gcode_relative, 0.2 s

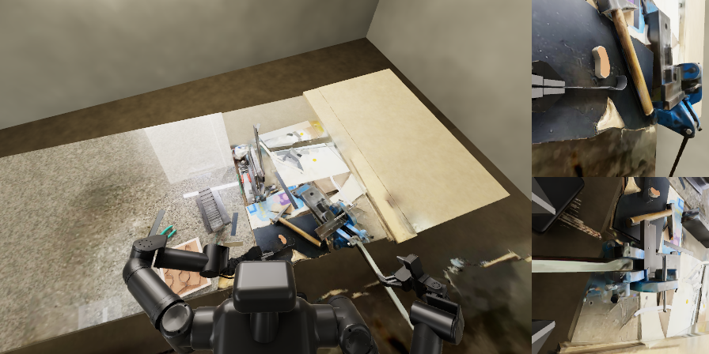R 190 -495 158, 57 37 -74, 55 -84 0, 107. L 260 -19 33, 32 -77 -56, -92 -40 2, 2. Camera 54 -15 1181, 48 1 -88, -1 -100 -1

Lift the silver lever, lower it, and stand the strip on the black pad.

T2 G91 G1 X0.2 Y0.7 Z-0.6 A0.3 B-0.1 C-0.4 S29.5
